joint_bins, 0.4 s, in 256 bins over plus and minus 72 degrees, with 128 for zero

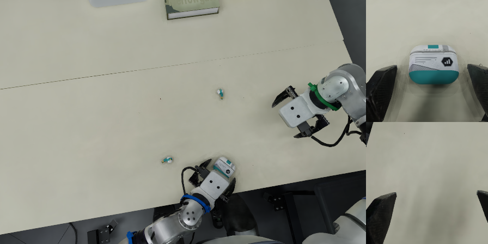R joints -80 -80 80 22 29 -19 84, 273 -227 115, -12 32 -94, 94 34 0, 81. L joints -16 29 -57 -36 -33 43 25, 190 -57 20, 54 -66 -52, -78 -63 -1, 72. Camera 157 56 747, 25 -6 -97, -20 -98 0

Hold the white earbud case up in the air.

128 128 128 128 128 128 128 255 128 128 128 130 129 126 127 101
